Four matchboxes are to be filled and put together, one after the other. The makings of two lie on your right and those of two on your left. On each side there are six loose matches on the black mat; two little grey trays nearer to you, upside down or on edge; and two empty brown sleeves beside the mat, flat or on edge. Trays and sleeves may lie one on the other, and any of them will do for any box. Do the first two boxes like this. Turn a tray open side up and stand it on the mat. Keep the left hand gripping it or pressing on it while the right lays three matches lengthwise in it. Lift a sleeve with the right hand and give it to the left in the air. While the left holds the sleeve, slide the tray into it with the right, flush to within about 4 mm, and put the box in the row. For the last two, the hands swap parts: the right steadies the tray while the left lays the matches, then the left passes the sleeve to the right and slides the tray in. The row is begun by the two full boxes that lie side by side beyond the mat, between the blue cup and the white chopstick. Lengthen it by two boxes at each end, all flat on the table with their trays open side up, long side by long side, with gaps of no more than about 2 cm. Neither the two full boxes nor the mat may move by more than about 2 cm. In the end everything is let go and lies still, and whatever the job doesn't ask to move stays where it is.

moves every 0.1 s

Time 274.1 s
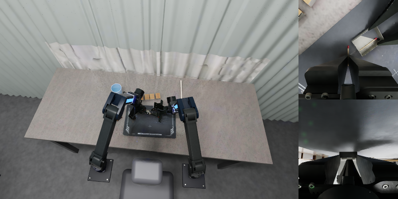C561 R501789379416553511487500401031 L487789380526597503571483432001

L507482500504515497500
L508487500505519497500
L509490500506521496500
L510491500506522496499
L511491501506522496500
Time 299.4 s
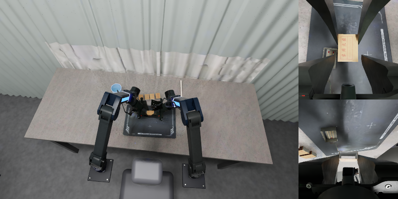C561 R503771369428569495493486401036 L497773369560578483493485401050

R501501500 L496495501
R511503498502501501490 L492495506501500500500
R520505496503502502490 L489496510503501500500
R529505495505502504490 L491508516506501501500
R531503495507502506490 L495519518507502502500
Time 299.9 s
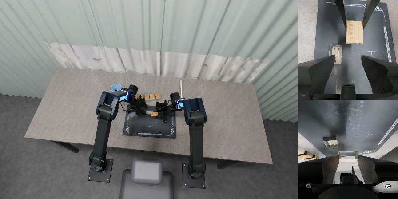C561 R512774367427568500490489401036 L494772373560579486492489401050

R528502496507501506490 L497524516507503503500
R523502497506501505490 L498522513506502503500
R518501496505500504490 L499519510505501502500
R515500496505500503490 L499518508504501502500
R512499497504500503490 L500515507504501501500
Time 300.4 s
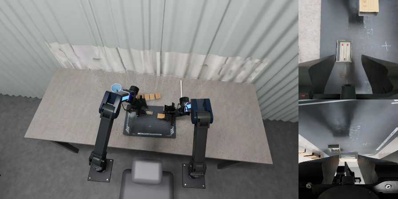C561 R522776365424564507488496401036 L494781378558581490490495401050

R509499498503500503490 L500513506504501501500
R507499498502500503490 L500511504503501501500
R506500497 L499509503
R505500497501500502490 L499508502
R505501496501500502490 L499508502
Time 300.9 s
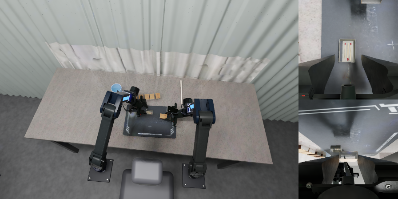C561 R526776365423563509487499401036 L495784379558581492489498401050

R506501496501500502490 L499508502
R504500497 L499507501
R501500497 L499505501
R498499497 L499504501
R498499497 L498504500
